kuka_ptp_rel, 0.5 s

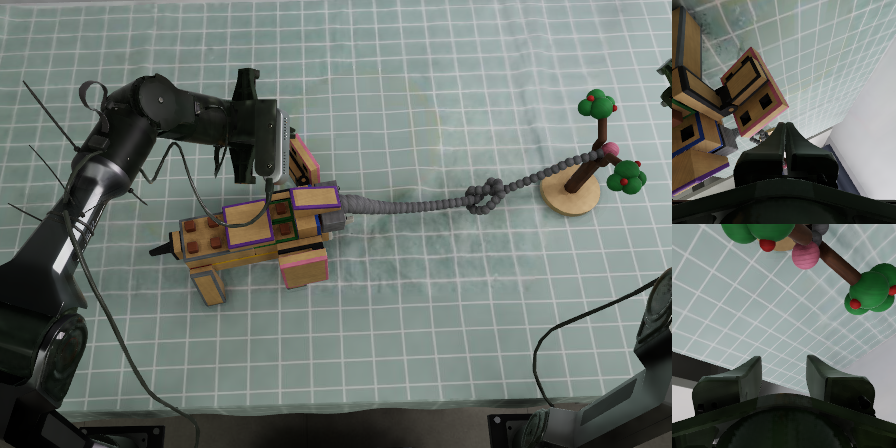R joints -27 106 -99 4 60 21, 424 -500 207, 45 -19 -87, 70 68 22, 38. L joints -19 105 -91 -39 54 101, 410 45 193, 29 -61 -73, 90 -7 42, 0. Camera 3 -12 856, 38 -1 -93, -3 -100 0

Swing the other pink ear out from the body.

R: GRIP(38.4)
L: PTP_REL {A1 0.20, A2 -0.11, A3 -0.71, A4 -0.02, A5 1.02, A6 -0.22}
